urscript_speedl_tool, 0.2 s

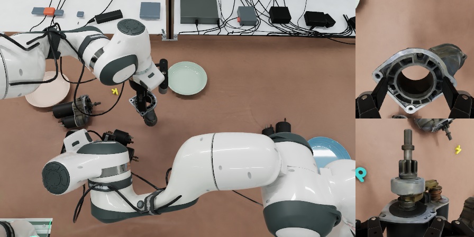R -212 803 287, 7 87 50, 29 -49 82, 63. L -106 778 476, 0 100 -1, 4 -1 -100, 79. Camera 951, 3 89 46, 100 -3 0

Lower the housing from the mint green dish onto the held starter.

speedl(in_tool([-0.005, 0.026, 0.001, -0.11, 0.12, 0.17]), a=5) # right
rq_move(188) # right
speedl(in_tool([-0.002, 0.002, -0.026, 0.02, 0.01, -0.13]), a=5) # left
rq_move(63) # left
